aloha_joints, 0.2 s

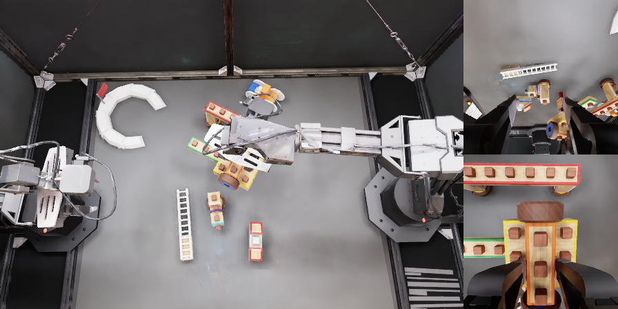R joints -7 22 -20 -10 91 113, 86 -19 179, 14 -6 -99, -48 -87 -1, 31. L joints -3 -51 39 2 77 -4, 0 291 241, 0 -44 -90, 100 -1 1, 51. Camera -146 0 925, 31 0 -95, -3 -100 -1
[-0.059, -0.887, 0.683, 0.039, 1.339, -0.073, 0.91, -0.127, 0.378, -0.342, -0.172, 1.597, 1.973, 0.55]

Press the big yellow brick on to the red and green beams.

[-0.061, -0.853, 0.688, 0.045, 1.336, -0.073, 0.91, -0.139, 0.365, -0.310, -0.175, 1.585, 1.963, 0.00]
